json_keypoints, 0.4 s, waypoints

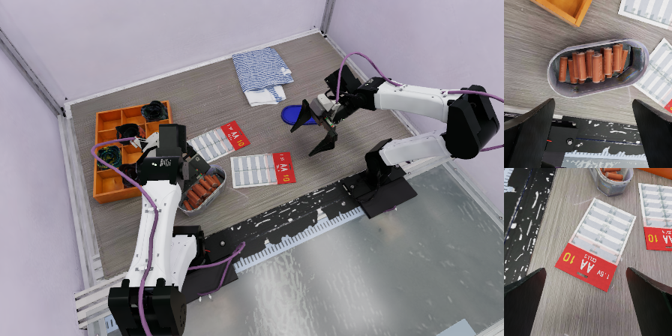R 155 -112 141, -7 93 -35, 98 12 12, 90. L 164 247 146, 52 -3 -85, 31 -92 22, 89. Camera -265 248 873, 47 -21 -86, -42 -91 0
{"right": {"points": [163.7, -223.8, 182.8, 101.0, -118.3, 134.2, 209.0, -104.9, 147.8]}, "left": {"points": [101.2, 250.3, 248.6, 180.9, 196.7, 158.4, 146.9, 297.5, 134.4]}}

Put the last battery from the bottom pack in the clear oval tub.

{"right": {"points": [174.7, -218.5, 201.0, 113.3, -111.1, 154.8, 219.9, -96.3, 179.4]}, "left": {"points": [86.0, 251.3, 265.9, 169.7, 197.6, 179.2, 135.2, 298.7, 153.0]}}
